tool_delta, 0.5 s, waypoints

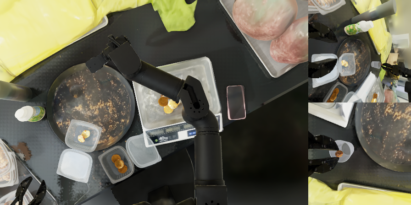R -154 1272 280, -9 98 16, -57 -19 80, 17. L -457 1180 -248, 22 57 79, 96 0 -27, 43. Camera 1396, 0 100 5, 100 0 0

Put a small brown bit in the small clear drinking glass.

R502497547501500501513 L500500500500500500501
